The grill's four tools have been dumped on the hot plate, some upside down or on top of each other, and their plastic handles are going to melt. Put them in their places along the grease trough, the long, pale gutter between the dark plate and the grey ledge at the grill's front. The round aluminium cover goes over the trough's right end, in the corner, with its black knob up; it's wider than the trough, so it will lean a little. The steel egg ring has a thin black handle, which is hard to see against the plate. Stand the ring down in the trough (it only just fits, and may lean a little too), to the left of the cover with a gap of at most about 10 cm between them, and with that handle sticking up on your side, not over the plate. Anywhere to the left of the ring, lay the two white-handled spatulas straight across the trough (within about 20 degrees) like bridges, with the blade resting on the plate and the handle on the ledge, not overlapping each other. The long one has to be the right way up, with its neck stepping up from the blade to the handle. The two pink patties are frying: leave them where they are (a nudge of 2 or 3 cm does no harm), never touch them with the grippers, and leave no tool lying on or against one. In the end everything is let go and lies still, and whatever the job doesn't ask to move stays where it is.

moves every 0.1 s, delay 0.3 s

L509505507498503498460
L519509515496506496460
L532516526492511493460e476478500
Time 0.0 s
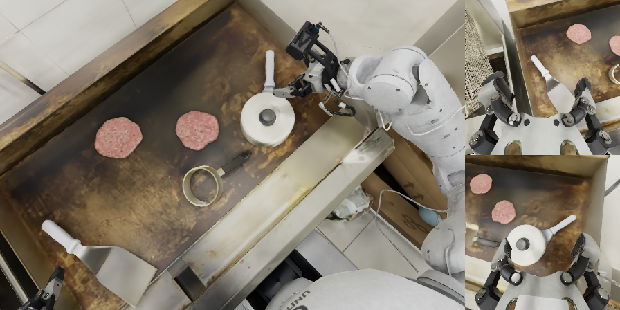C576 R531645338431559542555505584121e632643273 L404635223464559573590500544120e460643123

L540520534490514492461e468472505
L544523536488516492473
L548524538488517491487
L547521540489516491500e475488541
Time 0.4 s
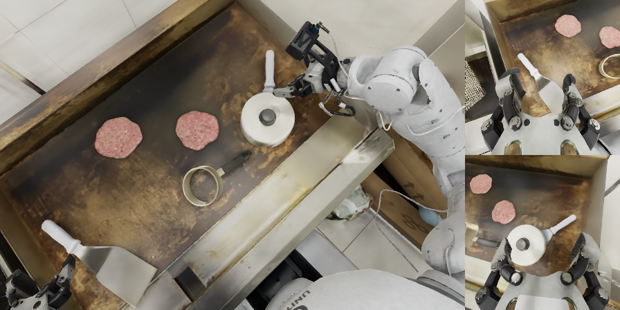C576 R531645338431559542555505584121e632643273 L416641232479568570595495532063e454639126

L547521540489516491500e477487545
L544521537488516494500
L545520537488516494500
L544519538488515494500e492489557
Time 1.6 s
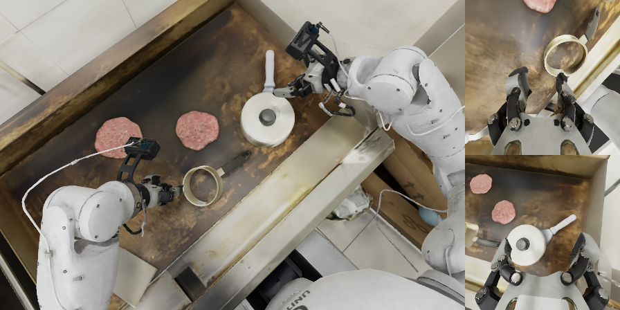C576 R531645338431559542555505584121e632643273 L464666272533591526594471482050e441625177

hold
hold
hold
L505511502
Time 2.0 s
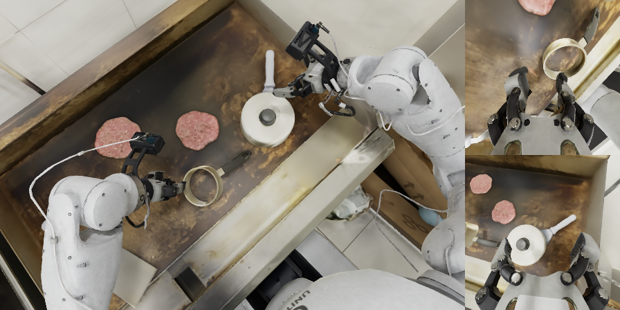C576 R531645338431559542555505584121e632643273 L465666273533591525594471482050e442624180

L509522504500498500500
L513531504
L514533505500498500500e500500501
L511526504e497494501
L503518500
L501507500
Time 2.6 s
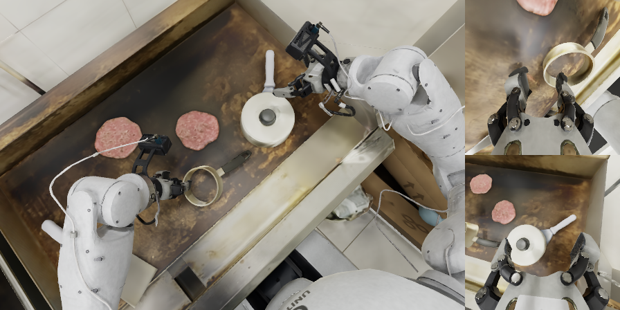C576 R531645338431559542555505584121e632643273 L470676275533590527594470484050e444626180

L501502500
hold
hold
R500500500500500500460 L501501500500499500460
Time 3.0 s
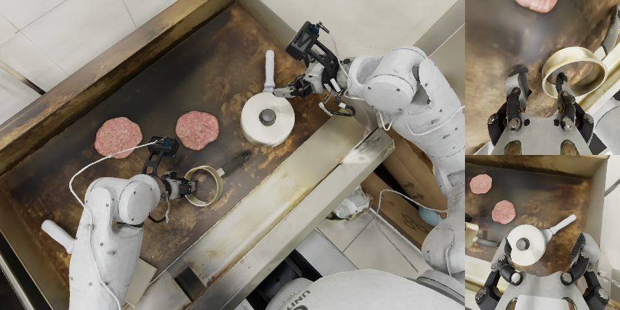C576 R531645338431559542555505584121e632643273 L470680275532591526595471485050e443625180

R500500500500500500460 L501501500500499500460
R500500500500500500460 L501501500500500499462
R500500500500500500460 L500500500500500500481
R500500500500500500472 L500500500500499500494
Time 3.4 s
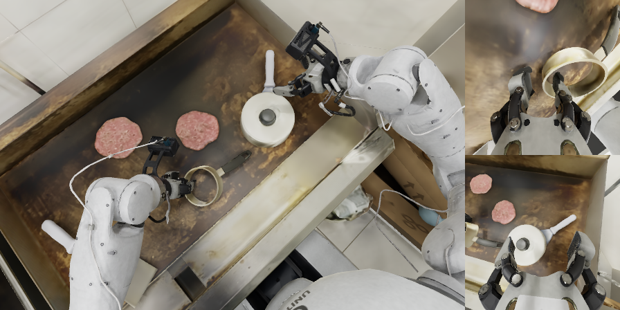C576 R531645338431559542555505584099e632643273 L471680276532591527595471485028e443625180

R500500500500500500487 L500500500500500500495
L500500500500500500495
hold
hold
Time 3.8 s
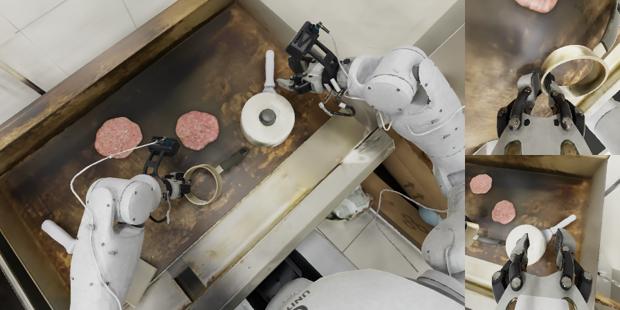C576 R531645338431559542555505584051e632643273 L471681275532591527595471485006e443625180

hold
R493497494503495501500 L499488500500501500495
R486495488505491502500 L499475501
R476493478508485504500 L495458502504502499495
R469490471511479505500 L493449500507502498495e483474489
R466489468512477505500 L486449495514500496495e478477469
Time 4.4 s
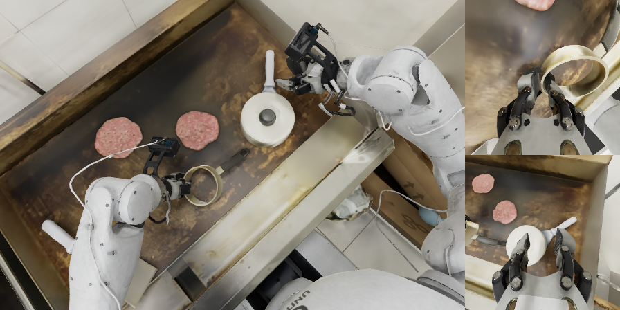C576 R529643336428556540549502587051e632643273 L471677275532591525594471485006e442623179

R465488467512477506500 L480452490520499495495
R464488467512476507500 L478459484523499493495
R464488468512476508500 L478464483525498491495
R464488469511477508500 L477468481526497491495
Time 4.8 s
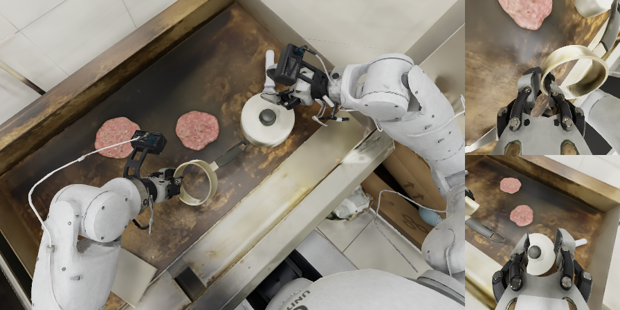C576 R515638323413544522519488597051e630643274 L467657273538583541592469478006e437618169

R464487468511477509500 L477468480526497491495
R464486468510476511500 L478468479525497491495
R463486468508476512500 L477469480525497491495
R464486470506477512500e465503516 L479473482523498493495
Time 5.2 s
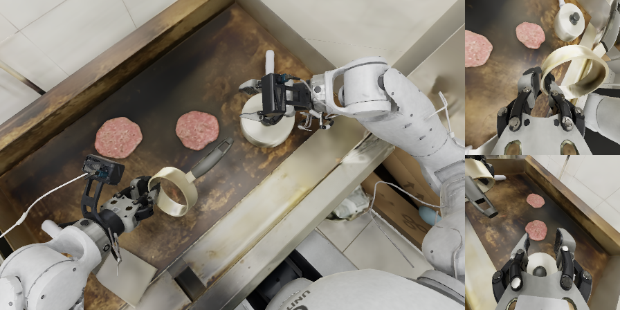C576 R500633309405531497487472595051e623645278 L458642267546555570589468467006e435618146

R464486470506477512500e463501517 L481478484520498494495
R469489473505480511500 L486484488514498495495
R471488475503482510500 L489490491509498496495
R472488476502483510500e478477526 L494494496505499498495
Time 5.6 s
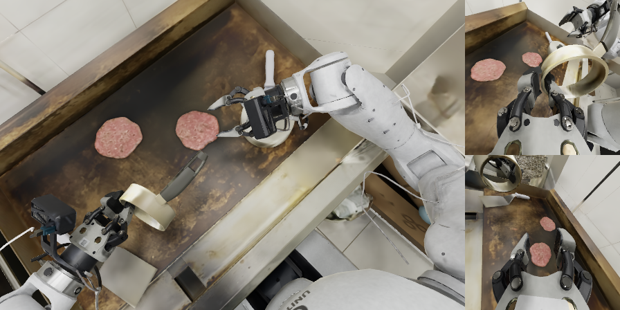C576 R486628295407517466462457582051e611646283 L451629260548522585586472458006e437618131

R474491477502482510500 L497499499
R474493478502482509500 L499499500
R473492478501483509500e461481515
R473491477501483510500 L499498500
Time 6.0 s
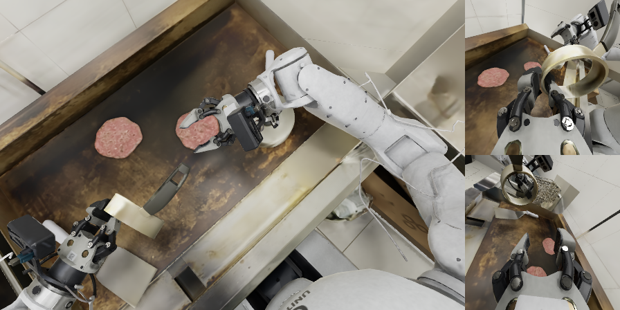C576 R475623285418504443450447569051e597642290 L448627258548514587586472457006e439618127

R472491476500482511500
R472490476499482510500
R473490477500483509500e448467504
R479492483500488507500e459468503
